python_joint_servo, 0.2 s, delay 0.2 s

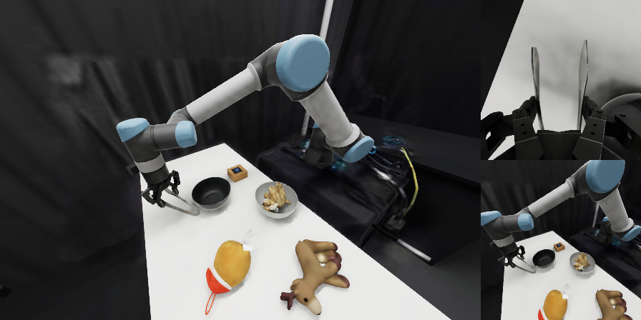R joints -199 -45 68 -114 -90 43, 765 -118 113, 0 1 -100, -88 -48 0, 54. Camera 698 354 524, -40 -72 -56, -85 52 -6
arm.servo_j([-3.469, -0.777, 1.193, -1.986, -1.569, 0.743])
arm.gripper.move(0.054)

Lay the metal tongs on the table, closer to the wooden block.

arm.servo_j([-3.499, -0.790, 1.214, -1.996, -1.568, 0.713])
arm.gripper.move(0.014)
